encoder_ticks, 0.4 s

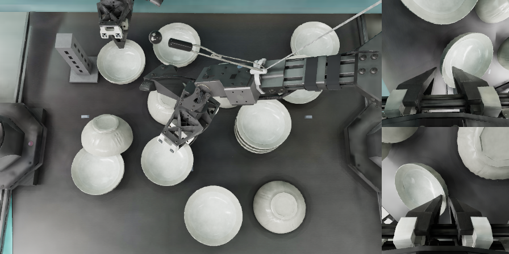R joints -9 27 5 28 49 14, 10 25 50, -30 26 -92, 70 -59 -39, 8. L joints 51 27 4 -15 77 57, 260 178 51, -39 -2 -92, -92 1 39, 26. Camera -162 -4 799, 26 1 -96, 1 -100 -1
1947,2359,2101,2362,2605,2209,8,2625,2352,2095,1875,2927,2693,26

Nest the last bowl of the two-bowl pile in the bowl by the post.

1926,2324,2010,2283,2687,2412,0,2680,2275,2076,1759,3074,2615,27
